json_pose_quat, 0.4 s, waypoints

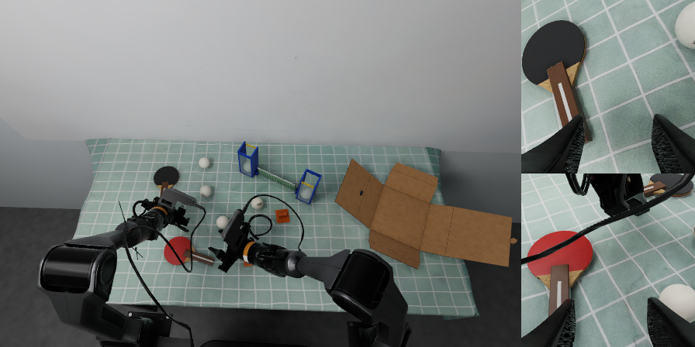R 241 125 74, 34 76 -55, 91 -41 -1, 50. L 363 284 47, 66 1 -75, -31 -91 -28, 49. Camera -7 -4 911, 50 1 -87, 3 -100 0
{"right": {"position": [0.241, 0.125, 0.074], "rotation": [0.260, -0.740, -0.477, -0.396], "gripper": 0.050}, "left": {"position": [0.363, 0.284, 0.047], "rotation": [0.079, -0.914, 0.198, -0.344], "gripper": 0.049}}

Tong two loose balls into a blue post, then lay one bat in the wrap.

{"right": {"position": [0.220, 0.162, 0.062], "rotation": [0.270, -0.721, -0.512, -0.381]}, "left": {"position": [0.394, 0.312, 0.055], "rotation": [0.046, -0.903, 0.066, -0.421], "gripper": 0.050}}
